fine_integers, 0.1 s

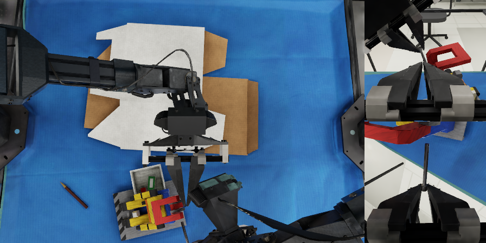R -247 -12 173, -17 45 -88, 30 -82 -48, 6. L -145 4 204, -99 -2 -12, -2 100 -1, 0. Camera -129 24 789, 20 -2 -98, 1 -100 2
-24725,-1188,17327,-26009,-4638,1200,643,-14474,388,20371,21,-16882,237,0

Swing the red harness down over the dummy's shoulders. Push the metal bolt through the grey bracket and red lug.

-24722,-1182,17326,-26016,-4638,1199,0,-15193,2651,20791,11,-16885,79,0
